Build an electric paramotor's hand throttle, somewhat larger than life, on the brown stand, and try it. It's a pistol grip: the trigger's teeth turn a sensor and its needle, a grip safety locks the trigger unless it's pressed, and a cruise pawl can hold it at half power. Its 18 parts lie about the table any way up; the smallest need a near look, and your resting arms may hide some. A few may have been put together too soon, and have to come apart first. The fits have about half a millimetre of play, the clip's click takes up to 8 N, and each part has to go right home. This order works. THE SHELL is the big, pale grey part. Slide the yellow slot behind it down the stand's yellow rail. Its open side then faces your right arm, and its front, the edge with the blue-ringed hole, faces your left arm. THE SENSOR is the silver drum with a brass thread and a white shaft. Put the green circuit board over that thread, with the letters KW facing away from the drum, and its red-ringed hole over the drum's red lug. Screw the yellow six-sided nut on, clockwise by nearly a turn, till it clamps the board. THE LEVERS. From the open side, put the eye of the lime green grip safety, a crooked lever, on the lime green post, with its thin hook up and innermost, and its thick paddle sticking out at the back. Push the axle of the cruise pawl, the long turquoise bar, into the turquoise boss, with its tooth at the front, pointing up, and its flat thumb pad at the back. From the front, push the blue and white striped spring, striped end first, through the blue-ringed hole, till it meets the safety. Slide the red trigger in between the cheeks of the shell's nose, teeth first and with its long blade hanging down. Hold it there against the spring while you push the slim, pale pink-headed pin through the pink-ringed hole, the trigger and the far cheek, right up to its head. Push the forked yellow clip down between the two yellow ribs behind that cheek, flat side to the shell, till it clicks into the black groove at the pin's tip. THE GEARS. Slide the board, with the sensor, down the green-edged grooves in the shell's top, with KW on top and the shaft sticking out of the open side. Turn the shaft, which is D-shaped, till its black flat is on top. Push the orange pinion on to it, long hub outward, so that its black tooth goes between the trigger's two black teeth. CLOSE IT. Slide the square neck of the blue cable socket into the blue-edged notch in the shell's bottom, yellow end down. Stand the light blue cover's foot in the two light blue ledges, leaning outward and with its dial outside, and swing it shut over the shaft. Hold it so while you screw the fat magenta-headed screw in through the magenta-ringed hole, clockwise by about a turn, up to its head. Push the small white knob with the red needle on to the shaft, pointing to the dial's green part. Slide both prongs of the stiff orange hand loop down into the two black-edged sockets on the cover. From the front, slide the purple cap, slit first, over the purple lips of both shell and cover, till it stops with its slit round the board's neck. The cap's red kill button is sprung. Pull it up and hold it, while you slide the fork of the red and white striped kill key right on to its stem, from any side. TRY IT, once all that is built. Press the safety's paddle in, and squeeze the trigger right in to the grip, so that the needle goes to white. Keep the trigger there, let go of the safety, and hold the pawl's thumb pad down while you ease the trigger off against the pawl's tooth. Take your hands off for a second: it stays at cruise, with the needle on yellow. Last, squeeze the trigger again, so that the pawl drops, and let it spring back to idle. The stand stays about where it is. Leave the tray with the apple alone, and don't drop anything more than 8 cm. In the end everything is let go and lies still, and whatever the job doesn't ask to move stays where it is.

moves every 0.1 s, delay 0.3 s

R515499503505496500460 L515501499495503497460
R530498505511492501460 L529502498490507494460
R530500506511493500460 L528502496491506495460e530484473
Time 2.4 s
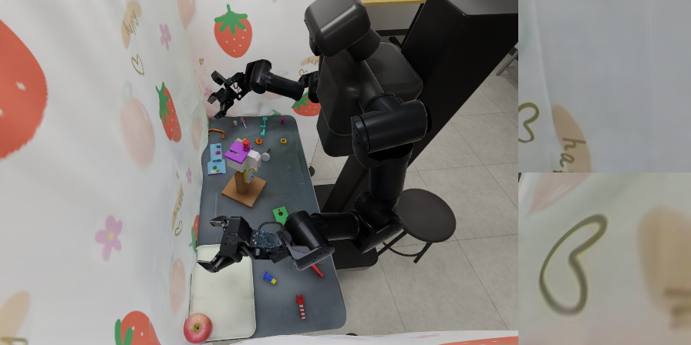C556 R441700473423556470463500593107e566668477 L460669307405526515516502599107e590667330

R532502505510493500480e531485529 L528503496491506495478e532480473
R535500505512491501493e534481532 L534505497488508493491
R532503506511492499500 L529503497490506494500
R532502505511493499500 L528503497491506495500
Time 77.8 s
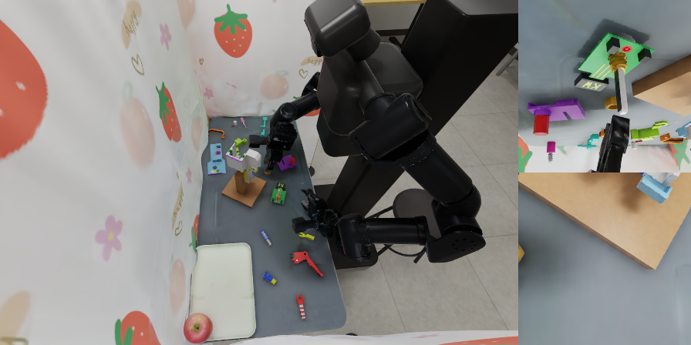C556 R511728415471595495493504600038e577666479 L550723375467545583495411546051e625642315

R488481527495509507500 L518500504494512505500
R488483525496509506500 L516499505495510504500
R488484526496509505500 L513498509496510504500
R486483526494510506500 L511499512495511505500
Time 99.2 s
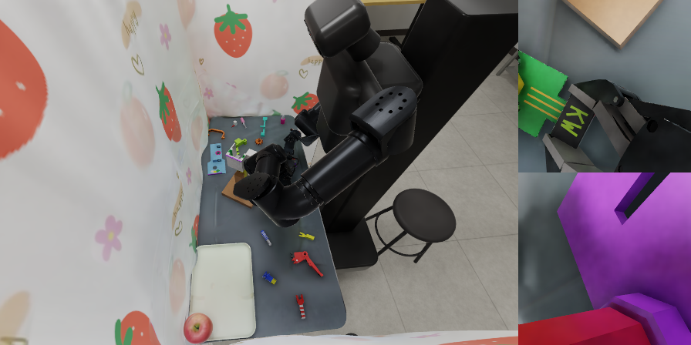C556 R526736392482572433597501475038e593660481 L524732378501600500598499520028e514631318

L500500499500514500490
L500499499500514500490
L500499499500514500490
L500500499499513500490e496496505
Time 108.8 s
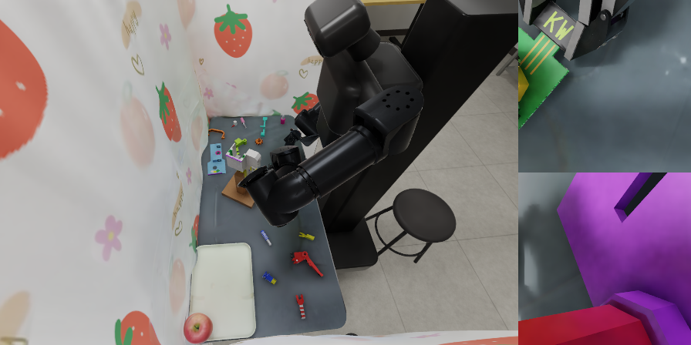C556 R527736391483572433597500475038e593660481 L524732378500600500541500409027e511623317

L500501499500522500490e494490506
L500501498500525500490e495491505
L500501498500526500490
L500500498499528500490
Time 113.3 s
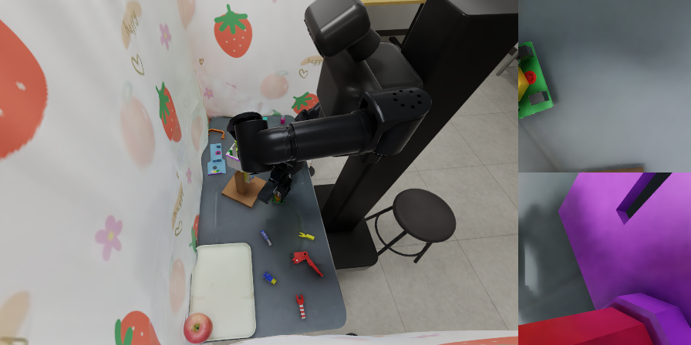C556 R526736391482572433597501475038e593660480 L524732379501600500418501558028e500609341

hold
hold
hold
hold
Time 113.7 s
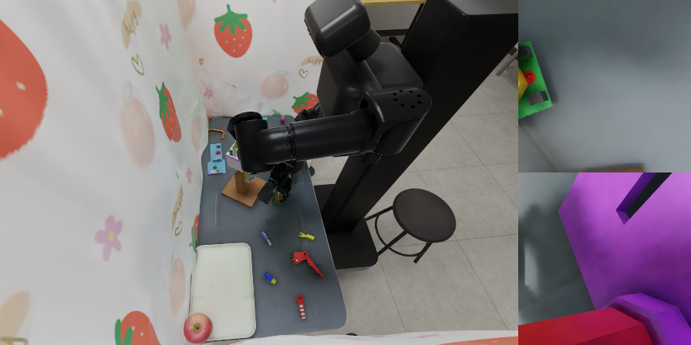C556 R526736391482572433597501475038e593660480 L524732379501600500418501558047e501609341

L500500500500496500500
L500499500500491500500
L500500500500486500500e507520474
L500500501500484500500e510526469
L504501503501482499500
L503501503501482500500
L501501501501483500500
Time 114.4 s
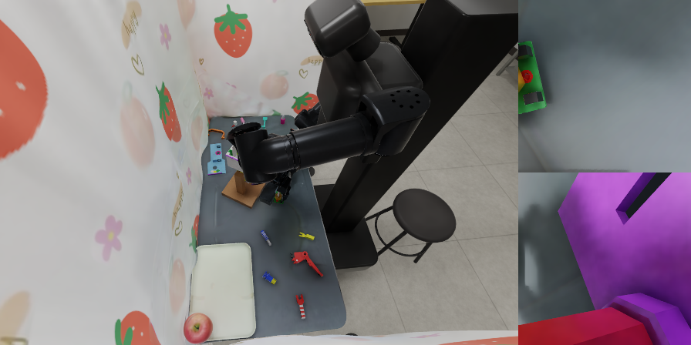C556 R526736391482572433597501475038e593660480 L523732378500600499411501546047e502613336

L501500501501483499500
L500500500500481500500e515523480
L500501501500480500500e518525480
L504502502501478499500
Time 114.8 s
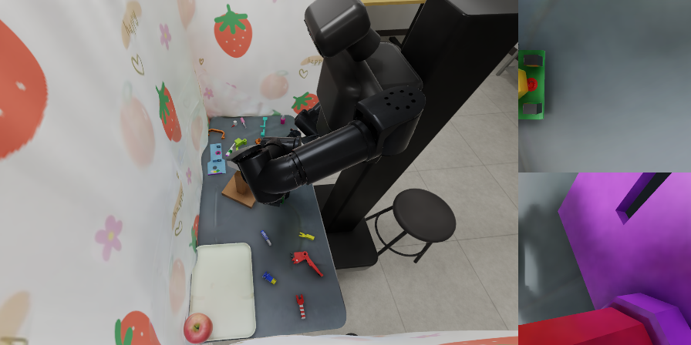C556 R526736391482572433597501475038e593660480 L524732379501600500403501522047e506621328

L502501501501477500500
L501501499500476500500
L501501500500476499500
L501502500500474499500
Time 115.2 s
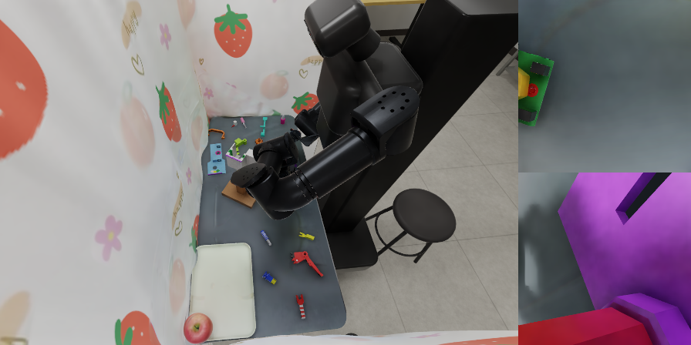C556 R526736391482572433597501475038e593660480 L524732379500600500400500493047e512629321

L500502499500472500500
L501502498500469500500
L501501498500467500500
L502501498500466500500
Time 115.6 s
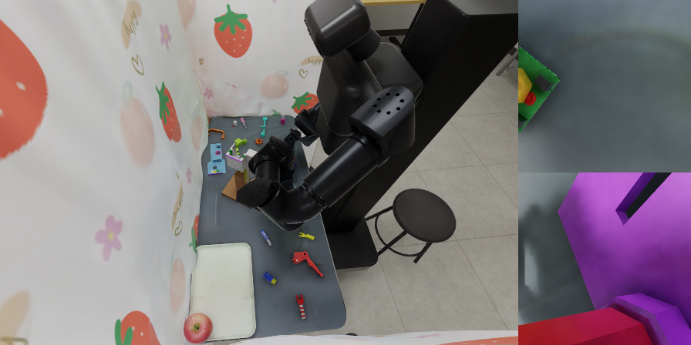C556 R526736391482572433597501475038e593660480 L524732379500600500410500457047e518634315

L503501499500466499500
L505501499500465499500
L504501499500465500500e533517485
L506501499501464499500e536518487
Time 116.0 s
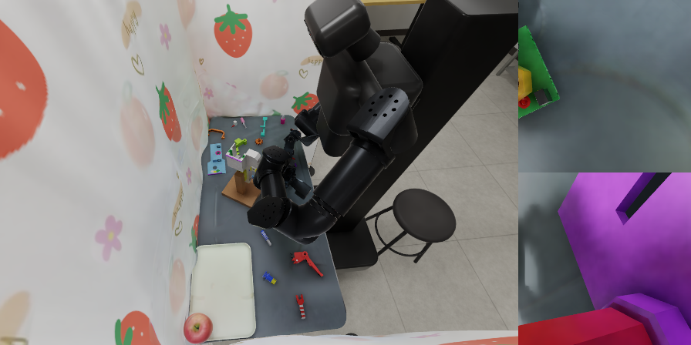C556 R526736391482572433597501475038e593660480 L523732379499600499440499420047e527639308

L506501501501462499500
L506501500500459499500
L507500501501458499500
L507501500501457499500
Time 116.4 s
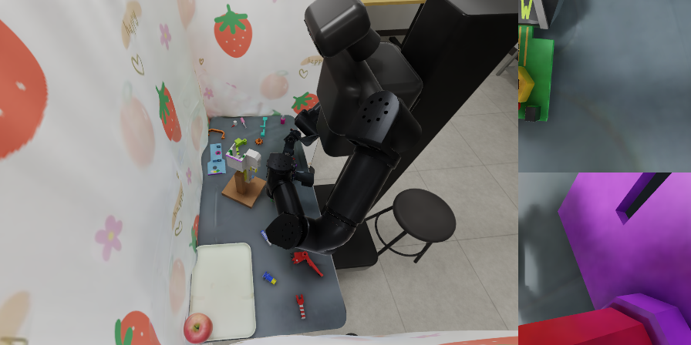C556 R526736391482572433597501475038e593660480 L522732379499600499490499401047e539645303

L507501501501457499500
L507500502501459499500
L507500504501461499500
L506500503501478499500
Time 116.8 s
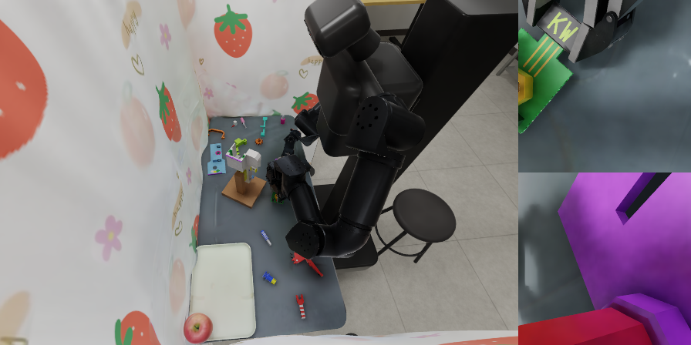C556 R526736391482572433597501475038e593660480 L522732378499600498551499414047e551652302

L506501503501495498500
hold
hold
hold
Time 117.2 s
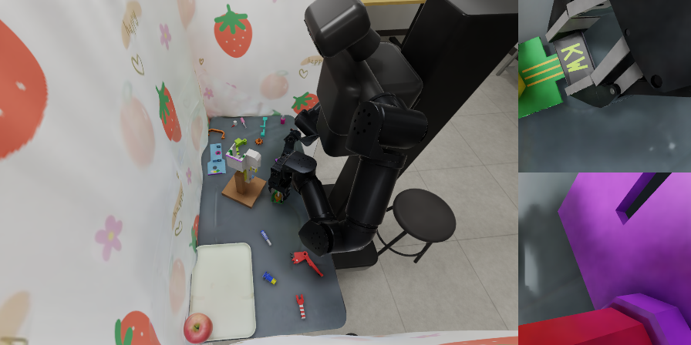C556 R526736391482572433597501475038e593660480 L524732379500600499582499442047e559658307

hold
L500500498500501500500
L499499497
L499499497
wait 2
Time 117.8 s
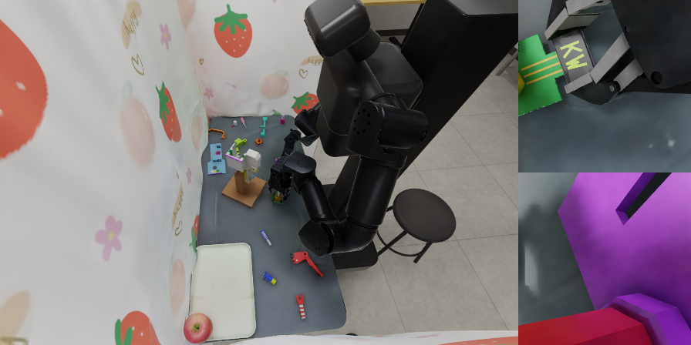C556 R526736391482572433597501475038e593660480 L524732378501600499581499442047e559658307

hold
L499499500500501500460
L499499500500501500460
L499500500500501500464
